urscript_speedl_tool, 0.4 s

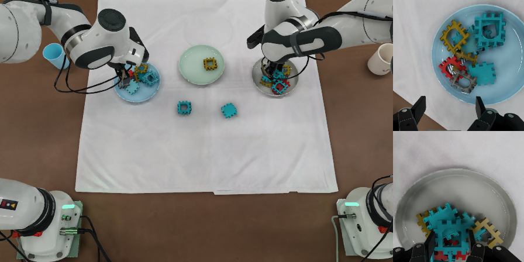R 290 992 601, 16 98 -14, 73 -2 68, 50. L -311 938 582, -22 96 15, 50 24 -83, 75. Camera 1031, -2 94 34, 100 2 0

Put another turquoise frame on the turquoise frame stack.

speedl(in_tool([0.008, -0.051, -0.057, 0.00, 0.04, 0.08]), a=5) # right
rq_move(170) # right
speedl(in_tool([0.000, 0.000, 0.000, 0.00, 0.00, 0.00]), a=5) # left
rq_move(39) # left
